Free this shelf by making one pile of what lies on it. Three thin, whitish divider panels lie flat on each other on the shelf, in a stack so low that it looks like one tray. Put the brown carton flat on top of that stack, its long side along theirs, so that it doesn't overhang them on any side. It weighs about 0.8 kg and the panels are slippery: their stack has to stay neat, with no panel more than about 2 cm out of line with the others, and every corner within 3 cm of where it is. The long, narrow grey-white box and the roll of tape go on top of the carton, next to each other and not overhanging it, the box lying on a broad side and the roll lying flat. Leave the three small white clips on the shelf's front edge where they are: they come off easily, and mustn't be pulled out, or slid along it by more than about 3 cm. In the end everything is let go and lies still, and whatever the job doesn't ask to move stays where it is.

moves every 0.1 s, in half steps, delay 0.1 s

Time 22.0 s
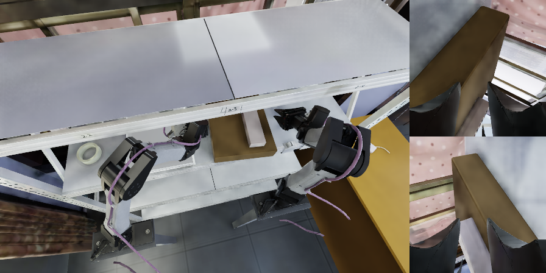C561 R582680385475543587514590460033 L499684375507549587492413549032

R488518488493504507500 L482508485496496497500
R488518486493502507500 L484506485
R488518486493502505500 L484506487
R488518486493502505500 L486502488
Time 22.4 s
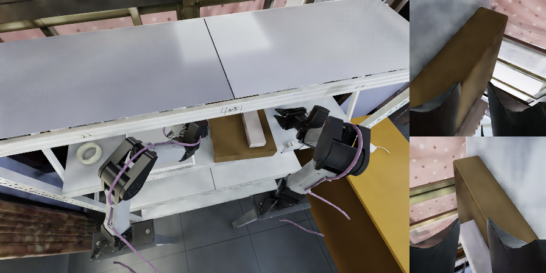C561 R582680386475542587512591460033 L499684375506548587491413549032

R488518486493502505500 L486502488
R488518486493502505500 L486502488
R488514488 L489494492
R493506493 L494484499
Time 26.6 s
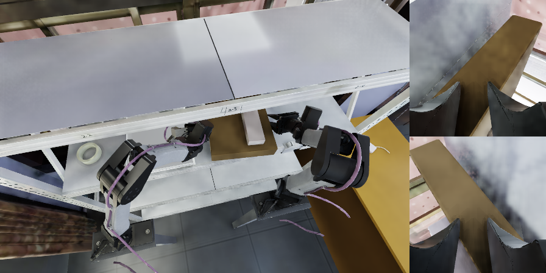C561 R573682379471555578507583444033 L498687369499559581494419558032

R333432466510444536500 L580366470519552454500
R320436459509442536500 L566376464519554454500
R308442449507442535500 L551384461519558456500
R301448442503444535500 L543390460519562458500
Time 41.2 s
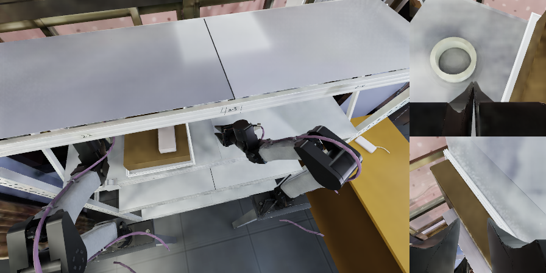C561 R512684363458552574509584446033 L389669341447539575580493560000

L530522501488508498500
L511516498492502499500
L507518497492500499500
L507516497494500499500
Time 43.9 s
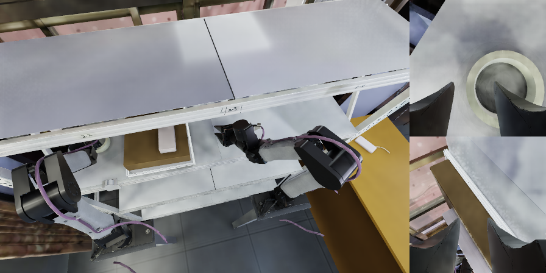C561 R512684363458552574509584446033 L365692347441554559572504569048

L481476517508502503500
L481478517508502503500
L481476517508502503500
L479476517508502503500
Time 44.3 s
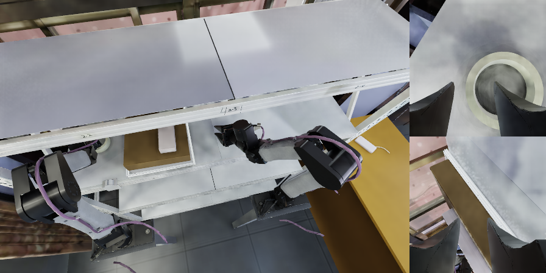C561 R512684363458552574509584446033 L365692347441554560573504568048

L484480514506502503500
L493490507
L497498504
hold
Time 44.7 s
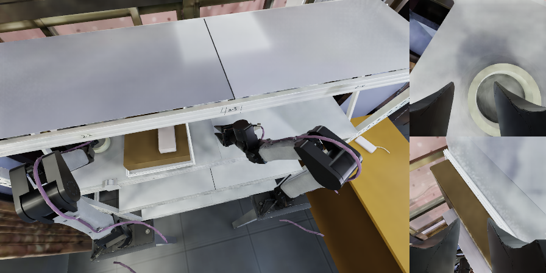C561 R512684363458552574509584446033 L363689349441552562573503568048

hold
hold
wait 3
L492506501502496498500
L484512501503494496500
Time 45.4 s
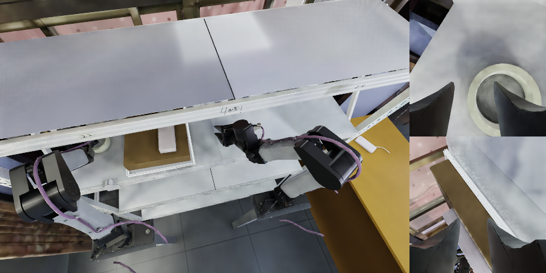C561 R512684363458552574509584446033 L362689349441551562573503568048

L488532498499494492500
L497548495496494487500
L505546495496496487500
L507536497498496489500
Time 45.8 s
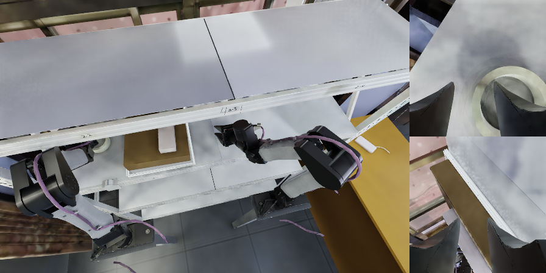C561 R512684363458552574509584446033 L360694349441554559572503569048

L504518499499496492500
L504508501501496494500
L508506499
L513510496499500496500
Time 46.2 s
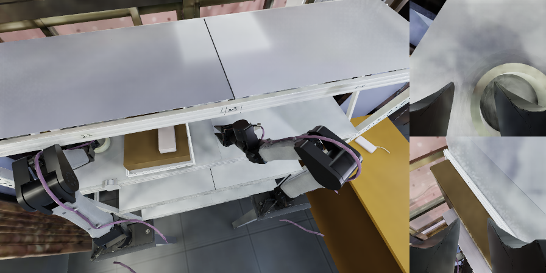C561 R512684363458552574509584446033 L360697349441556558572502570048

L513510496
L513512496
L513510496
L513512496
L513510496499500496460
L513512496499500496460
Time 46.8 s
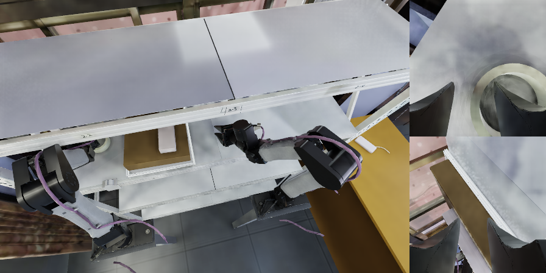C561 R512684363458552574509584446033 L360697349442556559572501570038

L511510494499498496471
L509510493499498496486
L507508493498498498486
L507508493498498498486
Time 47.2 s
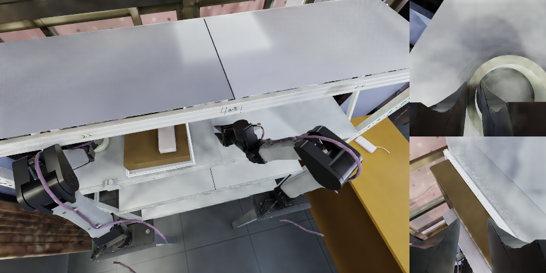C561 R512684363458552574509584446033 L361697349442557559572501570015

L505494495502498500490
L504482499504500501490
L502456502509500506490
L499428506515500508490
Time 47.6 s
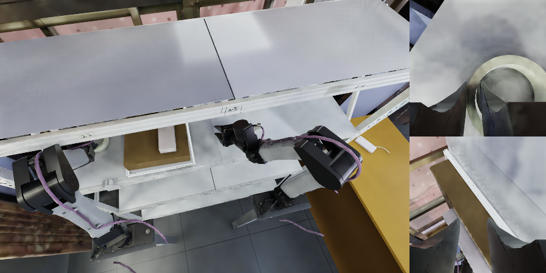C561 R512684363458552574509584446033 L361697349442557558571500571015

L496420510517502511490
L493416517518502513490
L494438513515502510490
L496454512511502508490
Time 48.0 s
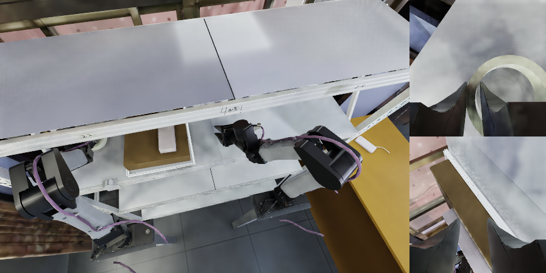C561 R512684363458552574509584446033 L361692349441553561571498571015

L496460510509502507490
L496460510509502507490
L496460510509502507490
L496460510509502507490
L496464510507502505490
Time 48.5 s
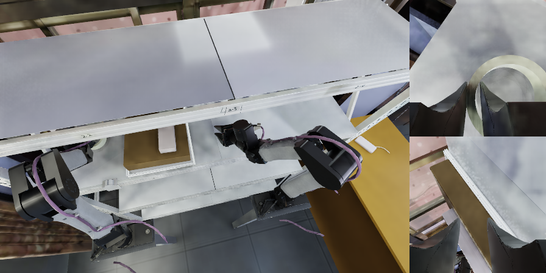C561 R512684363458552574509584446033 L361690349440552561571498571015

L499478508505502505490
L499490506
L499496504
hold
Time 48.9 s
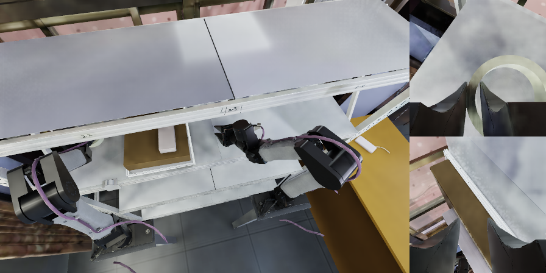C561 R512684363458552574509584446033 L360686350439548563571497571015

hold
L514496500
L527490498
L548480489502500498490
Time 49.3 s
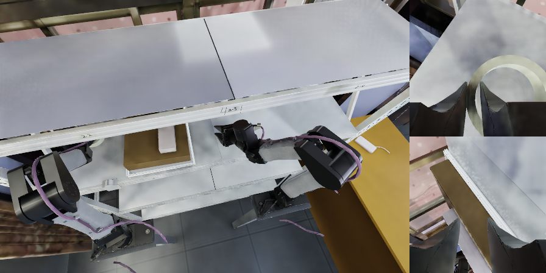C561 R512684363458552574509584446033 L362686350440548564572498569015

L560476479505496497490
L575470473507492497490
L584468471509488495490
L588470467509486495490
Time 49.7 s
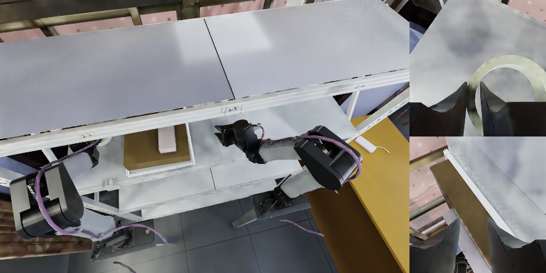C561 R512684363458552574509584446033 L374680349442546567575496566015

L584472467509484495490
L583480464507482495490
L583486464507482497490
L583494462507482497490
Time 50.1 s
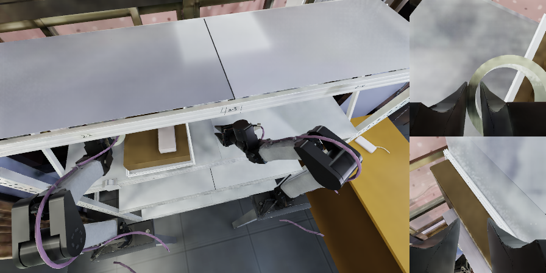C561 R512684363458552574509584446033 L392674346443544570575493566015

L583500462505480497490
L580494466503480494490
L579486472503482494490
L570486481501484492490
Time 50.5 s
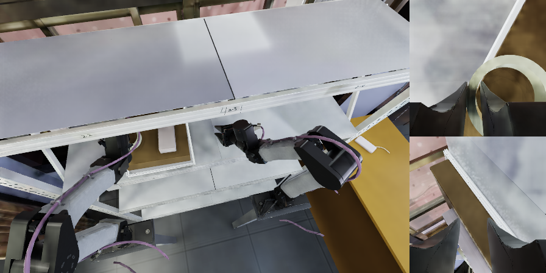C561 R512684363458552574509584446033 L411674340445547569576495565015

L564482494500484490490
L542488503500484490490
L527502508497486491490
L507518509494486497490
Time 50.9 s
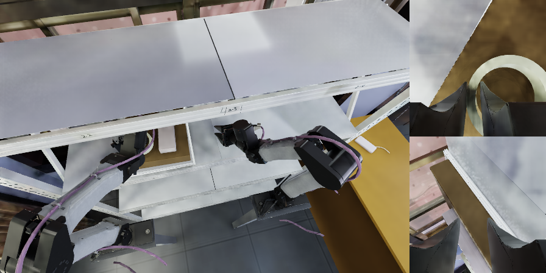C561 R512684363458552574509584446033 L423674336447554565576496565015

L498524510492488501490
L494516509496490501490
L494508509498492502490
L491502507500492502490
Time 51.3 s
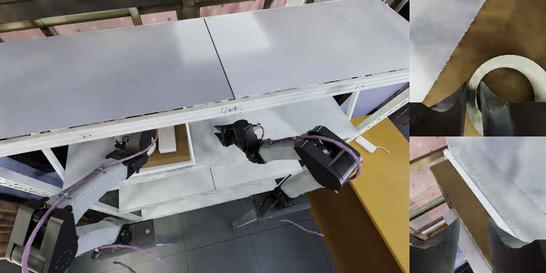C561 R512684363458552574509584446033 L424678336446558561574498567015

L487502504500490502490
L487502504500490502490
L487500506499490504490
L489500506499492504490
L487500506499492504490
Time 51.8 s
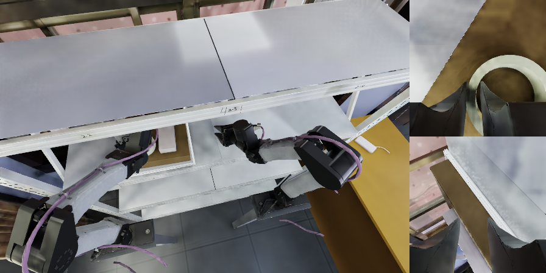C561 R512684363458552574509584446033 L424678336446558561574498567015

L487500506499492504490
L487500506499492504490
L491500505499492504490
L493500503502494502490
L494500501
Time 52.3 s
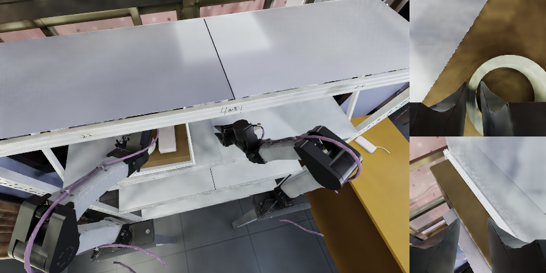C561 R512684363458552574509584446033 L423679337444558560573499569015

L496500499
hold
hold
hold
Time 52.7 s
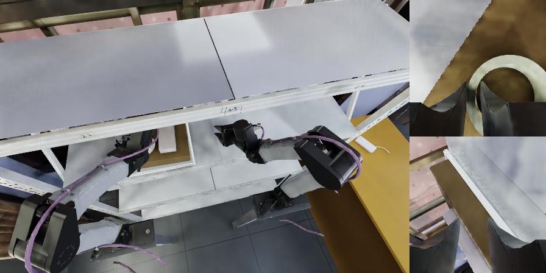C561 R512684363458552574509584446033 L423678337443557559572499570015

hold
L500502500500500500534
L500502500500500500534
L500502498498500500526
L500504498
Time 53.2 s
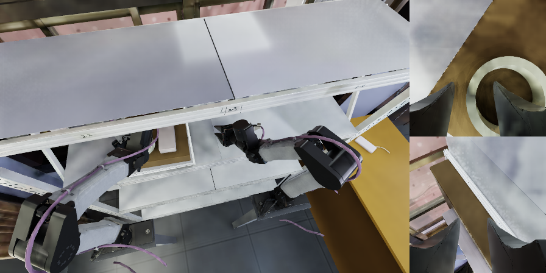C561 R512684363458552574509584446033 L422678337443556559571499570047

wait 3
L500498498500502500500
L500492498
L499476496502506502500
L495462493503510507500
L495446491507516509500
L494440487508518513500
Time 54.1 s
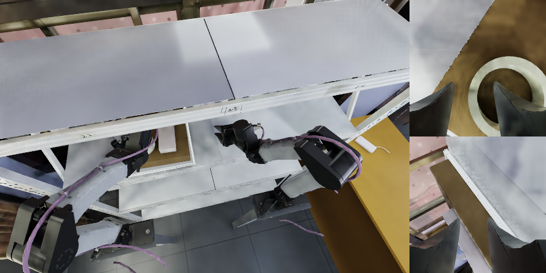C561 R512684363458552574509584446033 L422675337443555561573499569048

L491460470506516515500
L486484457503514517500
L470510431499508516500
L461522415500504514500
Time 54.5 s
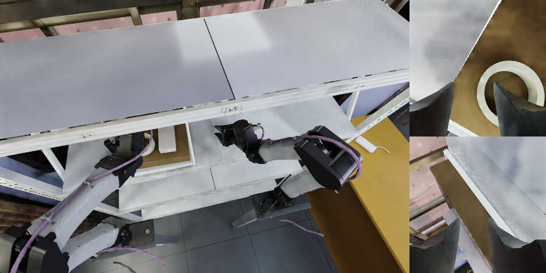C561 R512684363458552574509584446033 L420668333444548568577498564048

L454516404499502508500
L451510403497502506500
L450500407494502501500
L459496416490506498500
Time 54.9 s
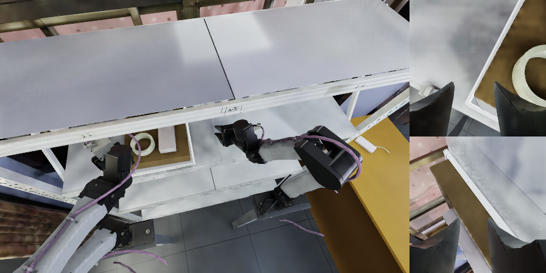C561 R512684363458552574509584446033 L413667318442545568576499565048

L473492439492508497500
L486488457494510497500
L501500478492512499500
L509504493494514499500
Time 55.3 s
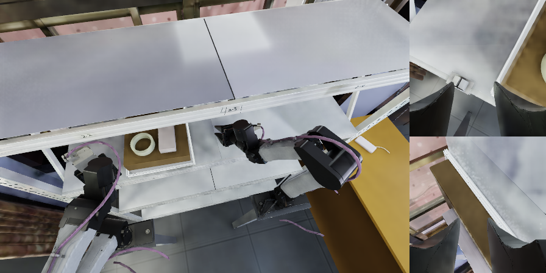C561 R512684363458552574509584446033 L406665306442548566575500567048

L510502502496512499500
L508500501498508500500
L506498501498506500500
L504498501500506500500
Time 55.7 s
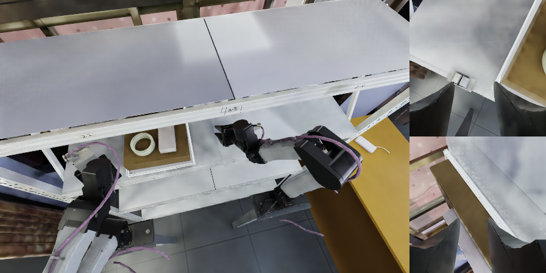C561 R512684363458552574509584446033 L407666306444549566576501565048

L504498501500506500500
L504498501500506500500
L504498501
hold
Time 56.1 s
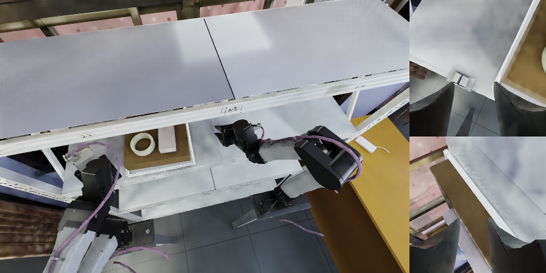C561 R512684363458552574509584446033 L407666306445550567577501563048

hold
hold
hold
hold
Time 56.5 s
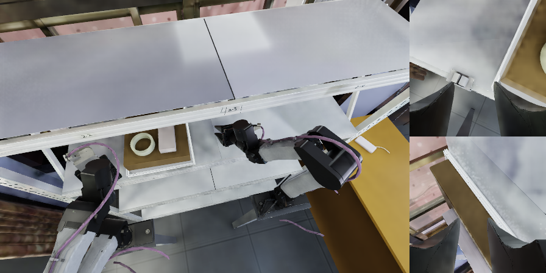C561 R512684363458552574509584446033 L407666306446550568578501562048

hold
hold
hold
hold
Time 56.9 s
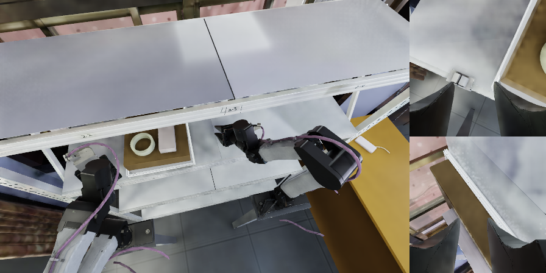C561 R512684363458552574509584446033 L407665306446550568578501562048

hold
hold
hold
hold
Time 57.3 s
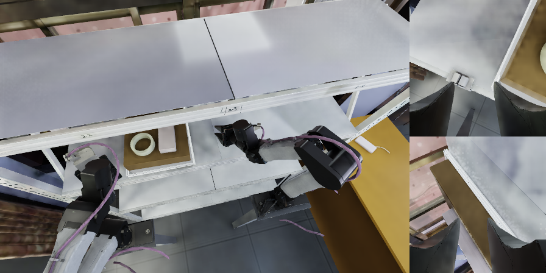C561 R512684363458552574509584446033 L407665306446550568578501562048

hold
hold
hold
hold
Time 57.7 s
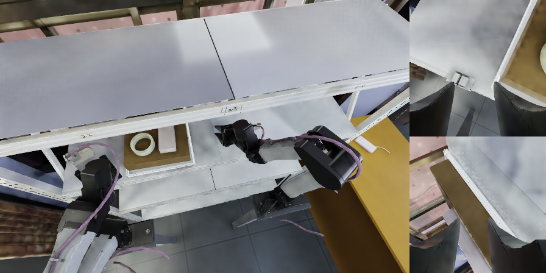C561 R512684363458552574509584446033 L407665306446550568578501562048

done
